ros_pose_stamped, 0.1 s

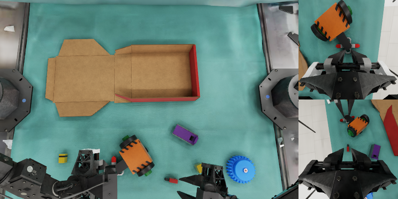R -256 -96 87, 13 65 -75, 98 -19 0, 27. L -222 130 23, 8 -39 -92, -100 -2 -7, 24. Camera -140 10 680, 21 -2 -98, -1 -100 2
right_pose: {position: {x: -0.2561, y: -0.0962, z: 0.0868}, orientation: {x: -0.720, y: -0.595, z: -0.275, w: 0.226}}
right_gripper: {position: 0.0270}
left_pose: {position: {x: -0.2221, y: 0.1296, z: 0.0230}, orientation: {x: 0.696, y: -0.689, z: 0.167, w: 0.113}}
left_gripper: {position: 0.0240}

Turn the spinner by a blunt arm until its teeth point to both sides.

right_pose: {position: {x: -0.2561, y: -0.0961, z: 0.0869}, orientation: {x: -0.720, y: -0.595, z: -0.275, w: 0.227}}
right_gripper: {position: 0.0282}
left_pose: {position: {x: -0.2302, y: 0.1297, z: 0.0220}, orientation: {x: 0.776, y: -0.596, z: 0.178, w: 0.107}}
left_gripper: {position: 0.0129}
